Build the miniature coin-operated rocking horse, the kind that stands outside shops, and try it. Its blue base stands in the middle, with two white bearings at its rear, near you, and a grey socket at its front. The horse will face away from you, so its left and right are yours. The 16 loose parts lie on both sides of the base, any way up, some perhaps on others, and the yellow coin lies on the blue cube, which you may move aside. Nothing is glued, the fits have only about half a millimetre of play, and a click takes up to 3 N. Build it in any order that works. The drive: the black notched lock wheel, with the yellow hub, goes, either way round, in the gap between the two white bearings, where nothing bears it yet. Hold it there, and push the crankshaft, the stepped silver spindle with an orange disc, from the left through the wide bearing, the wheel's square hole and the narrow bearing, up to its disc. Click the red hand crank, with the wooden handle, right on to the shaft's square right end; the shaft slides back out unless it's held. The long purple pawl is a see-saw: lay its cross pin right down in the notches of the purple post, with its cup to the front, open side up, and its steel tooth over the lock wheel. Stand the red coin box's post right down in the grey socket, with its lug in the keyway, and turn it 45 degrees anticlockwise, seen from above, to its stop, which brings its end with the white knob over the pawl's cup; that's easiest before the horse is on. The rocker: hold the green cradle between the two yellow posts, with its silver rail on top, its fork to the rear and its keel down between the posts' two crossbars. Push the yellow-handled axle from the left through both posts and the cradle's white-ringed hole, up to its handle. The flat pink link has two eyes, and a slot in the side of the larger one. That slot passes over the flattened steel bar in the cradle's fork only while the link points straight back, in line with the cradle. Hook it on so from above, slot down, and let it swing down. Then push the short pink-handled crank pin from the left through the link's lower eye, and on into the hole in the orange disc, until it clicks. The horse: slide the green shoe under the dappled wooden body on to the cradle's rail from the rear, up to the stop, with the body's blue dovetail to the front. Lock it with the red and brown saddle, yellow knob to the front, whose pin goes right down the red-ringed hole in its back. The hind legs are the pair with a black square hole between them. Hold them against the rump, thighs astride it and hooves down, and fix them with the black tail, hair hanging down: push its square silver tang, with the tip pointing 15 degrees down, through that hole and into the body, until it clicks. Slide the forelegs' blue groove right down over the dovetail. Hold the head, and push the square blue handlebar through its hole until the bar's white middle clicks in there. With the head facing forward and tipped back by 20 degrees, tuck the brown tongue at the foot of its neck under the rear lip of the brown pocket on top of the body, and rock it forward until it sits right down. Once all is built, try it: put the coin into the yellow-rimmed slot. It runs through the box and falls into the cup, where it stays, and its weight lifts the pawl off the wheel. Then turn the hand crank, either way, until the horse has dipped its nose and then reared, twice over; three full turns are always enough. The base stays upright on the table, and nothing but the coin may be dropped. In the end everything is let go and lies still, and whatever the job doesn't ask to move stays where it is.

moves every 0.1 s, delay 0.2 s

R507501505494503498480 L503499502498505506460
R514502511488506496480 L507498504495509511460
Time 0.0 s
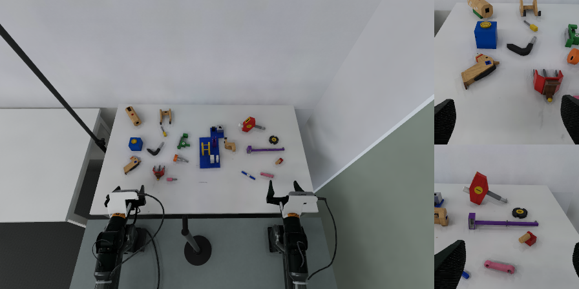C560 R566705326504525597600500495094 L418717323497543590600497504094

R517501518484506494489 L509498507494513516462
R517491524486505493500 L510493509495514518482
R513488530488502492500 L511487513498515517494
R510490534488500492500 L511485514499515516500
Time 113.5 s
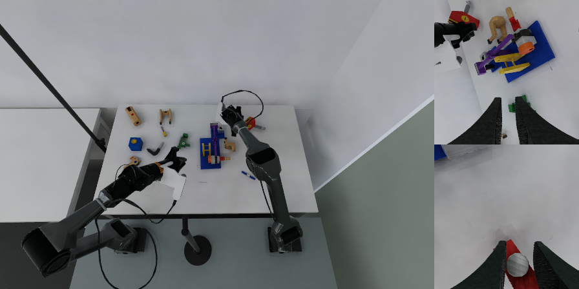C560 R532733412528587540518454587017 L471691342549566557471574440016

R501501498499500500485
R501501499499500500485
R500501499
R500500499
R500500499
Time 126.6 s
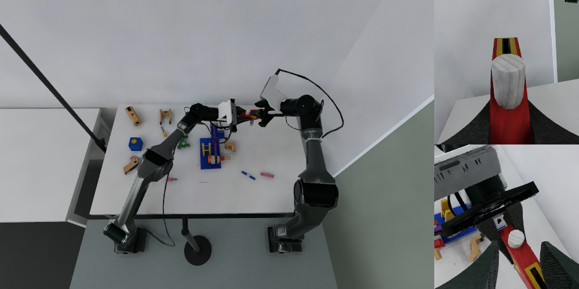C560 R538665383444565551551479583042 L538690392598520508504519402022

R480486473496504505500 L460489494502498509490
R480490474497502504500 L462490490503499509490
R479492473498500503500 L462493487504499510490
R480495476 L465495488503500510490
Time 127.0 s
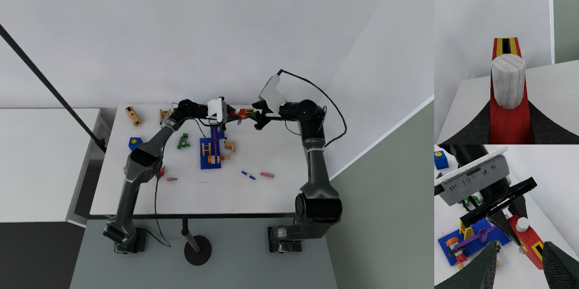C560 R531657373441562552556484581042 L524686391595530511505521402022

R478494476500498504500 L469490484503500508490
R476494475501496506500 L473486479503500506490
R480496482501496506500 L480489481502499504490
R479498491501497507500 L490490476497500499490
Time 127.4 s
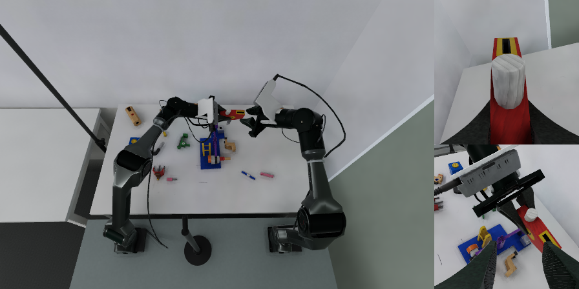C560 R524652362437559550554486583042 L514681386592538513503525403022

R479502499501498506500 L498495474492501496490
R480505502501498506500 L502498474490501495490
R486506505501499504500 L503500483492501496490
R490507509 L502502484495502499490
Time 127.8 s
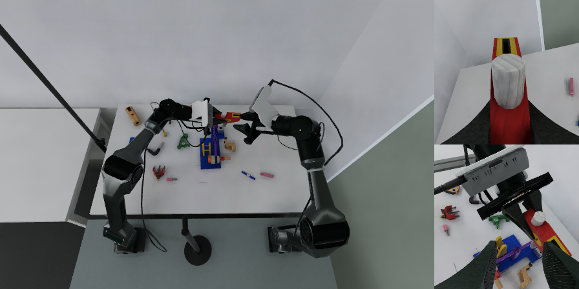C560 R518651357431555548551488585042 L511676378592537512504522403022

R492508511 L501505484497502501490
R492509512 L500507482497503502490
R493509512 L501509484497503503490
R493510513 L500510487498502503490
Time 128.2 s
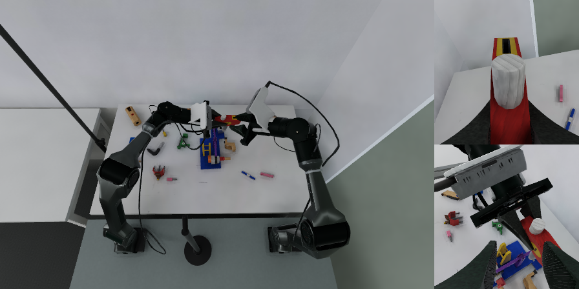C560 R516651357430553548550489586042 L511674373593536510503520402022

R495510512 L499509489498502503490
R496510512 L498507491499501502490
R497510512 L498505493
R497510512 L498506494499501502490
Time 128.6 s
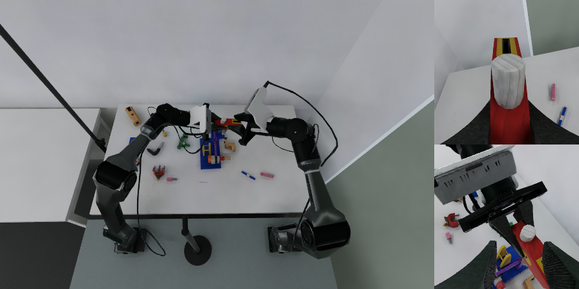C560 R515651357430552548550488586042 L510673370592538509501521402022

R497510512 L499508497
R497510512 L500510499
R497508509 L501512500
R498505505 L501512500497501501490
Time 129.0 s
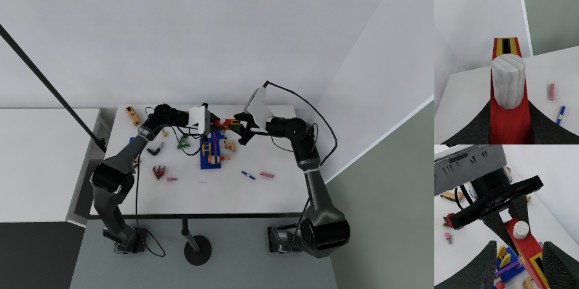C560 R515652359430552548551489585042 L510672368592538510501523403022

R499501502 L501511500497501501490
L501511500497501501490
L501511500
L501510501
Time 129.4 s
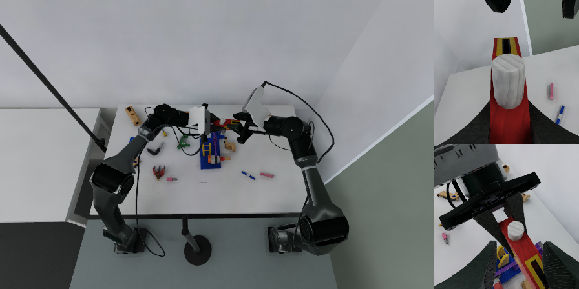C560 R514654360430553549551489585042 L510672368592538509500523403022

L501508501
L501505501
hold
hold
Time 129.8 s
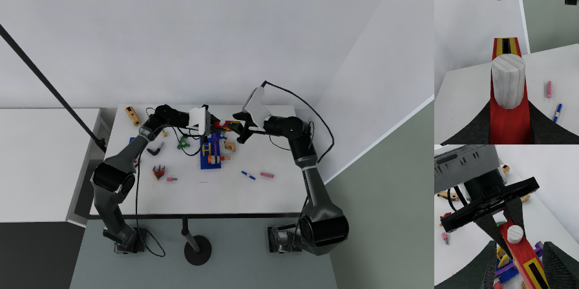C560 R514654360430553549551489585042 L510674368592539508500521402022

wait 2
R493504504
R487509508
R489509508
R489510509
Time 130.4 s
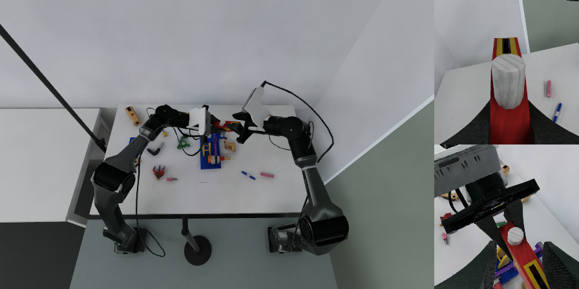C560 R513654361430552548551489586042 L510675368592539508500521402022

R491511508499501500500
R492510508
R493510507
R494508506
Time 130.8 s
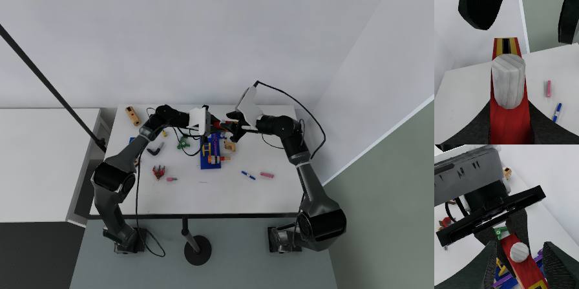C560 R508657363429552548550489586042 L510675368592539508500521402022

R495507505
R498506504
R498506504
R497506504
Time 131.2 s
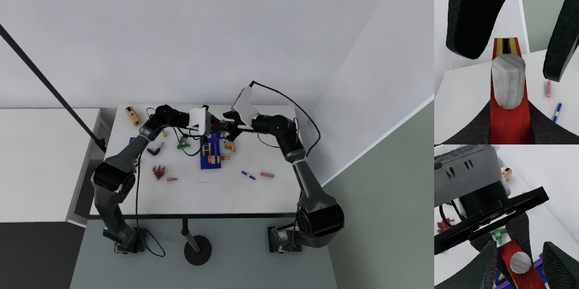C560 R506659365429552548550490586042 L510675368592539508500521402022

R496506504
R498505502
R500503501
R502502500
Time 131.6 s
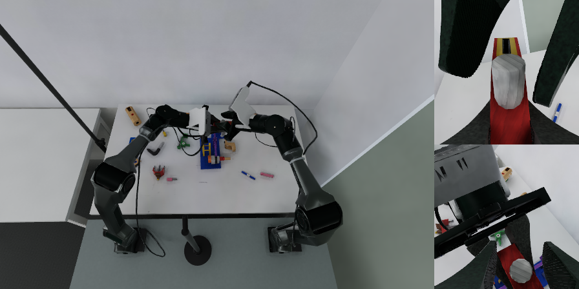C560 R504660366429552547550490586042 L510675368592539508500521402022

R502502500
R502502500
R502502500
R502501500
R502501500
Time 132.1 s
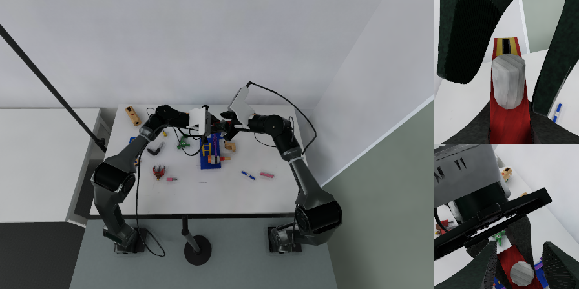C560 R504660366429552548550490586042 L510675368592539508500521402022

hold
hold
R501498499
R501498499
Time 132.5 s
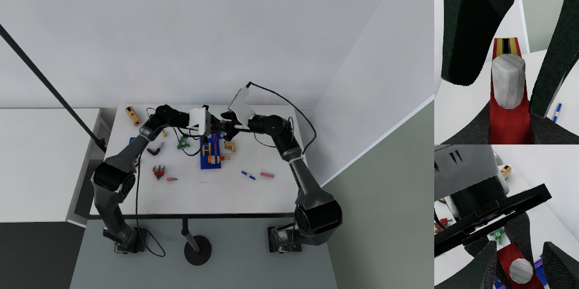C560 R504661366430553548551490586042 L510675368592539508500521402022

R501498499
R501498499
hold
hold
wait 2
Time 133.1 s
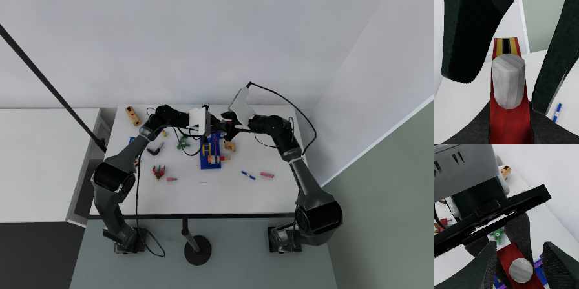C560 R505661366430553548551490586042 L510675368592539508500521402022

hold
R500500500500500500460
R500500500500500500460
R500500500500500500472
R500500500500500500485
R500500500500500500485
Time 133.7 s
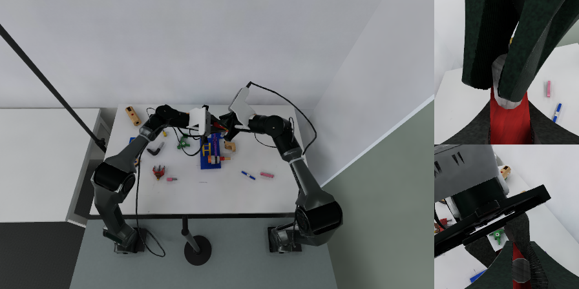C560 R505661366430553548551490585017 L510675368592539508500521402022

R500500500500500500485
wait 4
L500500500500500500520
L500500500500500500520
L500500500500500500516
hold
hold
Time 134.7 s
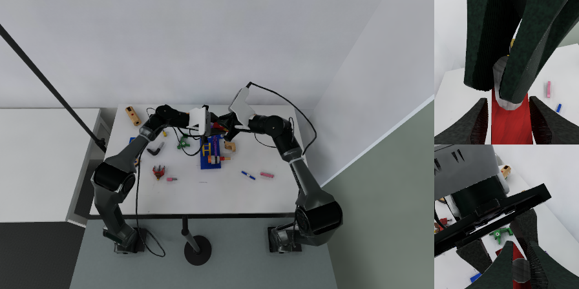C560 R505661366430553548551490585017 L510674368592539508500520402040

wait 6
L492497499
L484494499
L478491497
L474490498
L480492498
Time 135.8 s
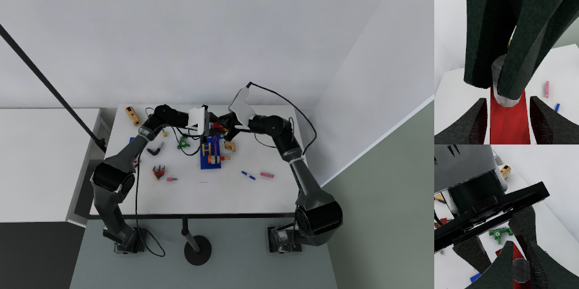C560 R505661366430553548551490585017 L507673368592539507499520402040

L483495498
L484497498
L484498498
L486498499
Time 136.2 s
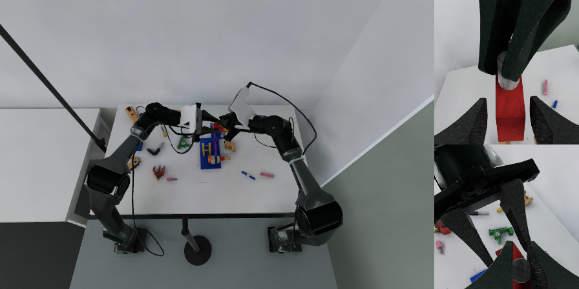C560 R505661366430553548551490585017 L502670367592538507499520402040

L489499499
L490500499
L489500500
L488500500
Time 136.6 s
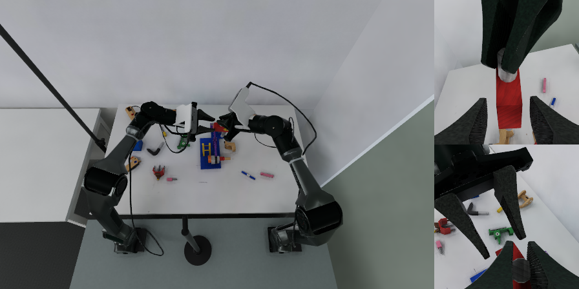C560 R505661366430553548551490585017 L499669367592538507499521402040

L489500500
L492501500
L495502500
L496503500
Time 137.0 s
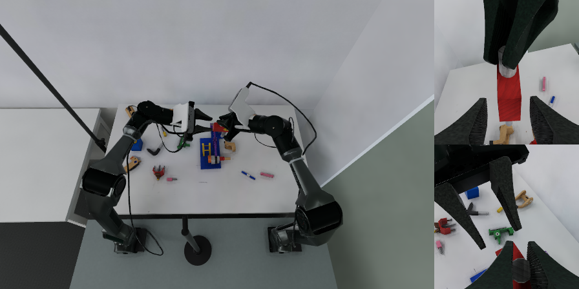C560 R505661366430553548551490585017 L497668367592538507499521402040

L496503500
L497503500
L498502500
hold
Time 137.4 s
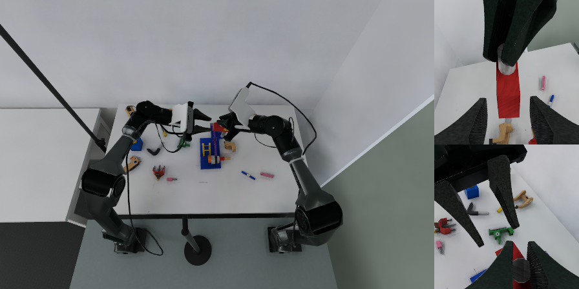C560 R505661366430553548551490585017 L496668367592538507499520402040

hold
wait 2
R506504514498505498490 L491506507500495502500
R511509527497510496490 L483513515500491503500
R511510526497510496490 L484512515500491503500
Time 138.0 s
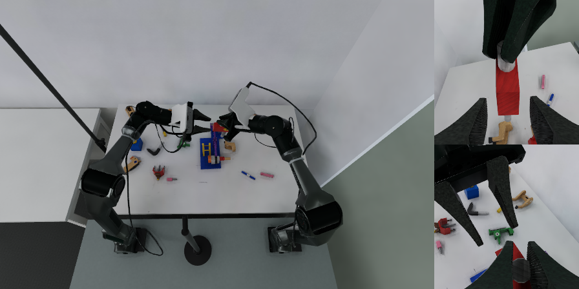C560 R505660366430553549551489585017 L495669367592539508500520402040

R514514532496512495490 L480514518500489504500
R516514537497514495490 L476517519500488504500
R518513541497516495490 L473518520500487505500
R517516544497517495490 L469521520500486506500
